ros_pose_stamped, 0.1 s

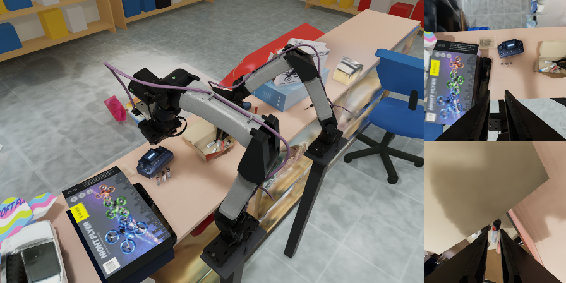R 346 -18 28, 16 26 -95, -67 -68 -30, 18. L 273 352 294, 44 -1 -90, -2 -100 0, 23. Camera -289 714 857, 51 -55 -66, -73 -68 0
right_pose: {position: {x: 0.3459, y: -0.0178, z: 0.0276}, orientation: {x: -0.915, y: 0.372, z: -0.026, w: 0.152}}
right_gripper: {position: 0.0181}
left_pose: {position: {x: 0.2730, y: 0.3521, z: 0.2937}, orientation: {x: 0.974, y: -0.012, z: 0.225, w: 0.002}}
left_gripper: {position: 0.0231}

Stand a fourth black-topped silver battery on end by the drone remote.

right_pose: {position: {x: 0.3429, y: -0.0206, z: 0.0282}, orientation: {x: -0.915, y: 0.376, z: -0.024, w: 0.145}}
left_pose: {position: {x: 0.2730, y: 0.3521, z: 0.2938}, orientation: {x: 0.974, y: -0.012, z: 0.226, w: 0.002}}
left_gripper: {position: 0.0226}
